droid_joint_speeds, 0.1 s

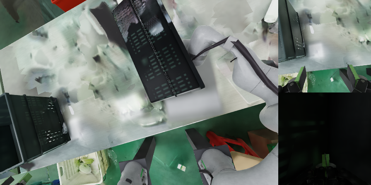R joints -49 84 71 -91 50 111 -34, 671 -14 322, 1 87 50, -6 50 -86, 0. L joints 11 -55 32 -138 11 112 35, 270 550 467, 47 2 -88, 1 -100 -2, 87. Camera 418 -84 857, 13 20 -97, -24 -94 -22

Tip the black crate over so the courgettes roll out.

[-0.01, -0.03, 0.07, 0.04, 0.42, -0.26, 0.01, 1.00, 0.00, 0.00, 0.00, 0.00, 0.00, 0.00, 0.00, 0.00]
